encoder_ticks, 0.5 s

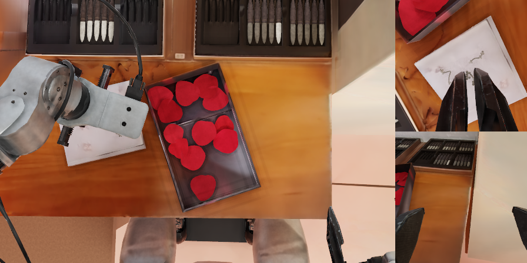R joints 64 -20 0 -30 21 -24 17, 119 -199 121, 94 15 -31, 15 -99 -2, 82. L joints -57 70 -66 -11 -6 21 -69, 243 157 65, -8 -21 -97, -96 28 1, 5. Camera 160 8 709, 10 3 -99, 2 -100 -2
2780,1823,2046,1705,2281,1772,2247,82,1397,2846,1296,1922,1978,2292,1267,5

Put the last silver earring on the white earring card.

2780,1823,2046,1705,2281,1772,2247,82,1484,2872,1280,2078,2000,2070,1338,0
